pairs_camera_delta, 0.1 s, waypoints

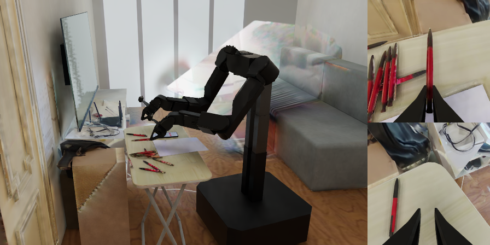R -259 -28 2147, -63 65 42, 26 -34 91, 19. L -180 89 1899, -68 66 30, 6 -36 93, 8. Camera 803, 0 -94 -34

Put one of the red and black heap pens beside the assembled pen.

R: position x=-1 y=+0 z=-1 rotation rx=-0.3 ry=-0.6 rz=+0.1 grip=+1 | L: position x=-29 y=-25 z=+68 rotation rx=-0.1 ry=+10.6 rz=+5.8 grip=-8
